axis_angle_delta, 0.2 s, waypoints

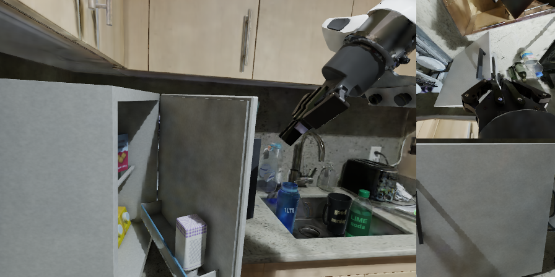R 305 110 438, 49 33 -80, -57 82 -1, 13. Camera 164 495 489, 63 -76 -17, -76 -65 6

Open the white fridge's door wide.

position: -0.3 3.1 0.8; rotation: 0.11 0.17 -0.98 14.7; gripper: 1.1
